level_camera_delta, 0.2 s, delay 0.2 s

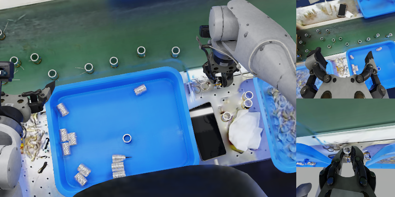R 196 1016 295, 1 97 -26, 100 0 6, 23. L -280 817 232, 1 59 80, 100 1 -2, 121. Camera 1039, 0 97 23, 100 0 0

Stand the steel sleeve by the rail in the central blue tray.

R498484501500500500477
